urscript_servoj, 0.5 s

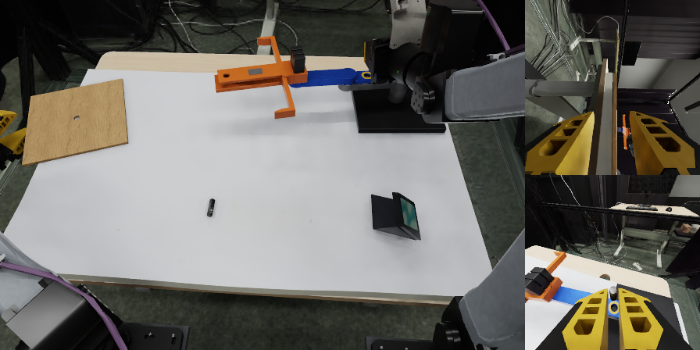R joints 4 100 51 30 -14 -6, 490 -159 155, 90 30 -31, 33 -94 2, 8. L joints 56 160 93 63 84 -88, 421 563 -1, 89 -46 -1, 2 2 100, 40. Camera -85 -3 556, 58 6 -81, 6 -100 -3
servoj([0.0634, 1.7406, 0.8930, 0.5174, -0.2501, -0.1076]) # right
rq_move(233) # right
servoj([0.9830, 2.7942, 1.6266, 1.1051, 1.4602, -1.5414]) # left
rq_move(145) # left

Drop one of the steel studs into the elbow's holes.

servoj([0.0601, 1.7896, 0.9035, 0.5026, -0.2527, -0.1102]) # right
rq_move(255) # right
rq_move(144) # left
